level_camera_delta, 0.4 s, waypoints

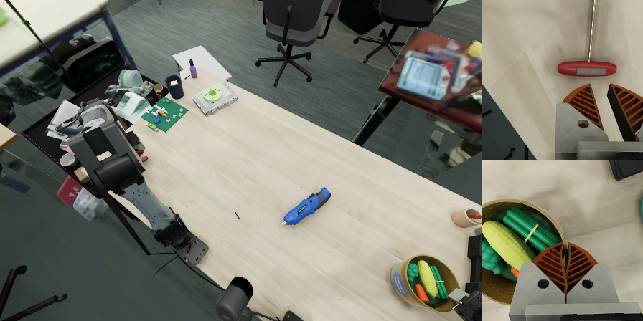R 549 676 -38, 25 93 28, 64 6 -77, 4. L -413 740 438, -2 100 6, 84 -1 54, 20. Camera 807, 0 87 49, 100 0 0

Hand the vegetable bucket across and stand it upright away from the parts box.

R495502501502498501496 L499502498499501500501
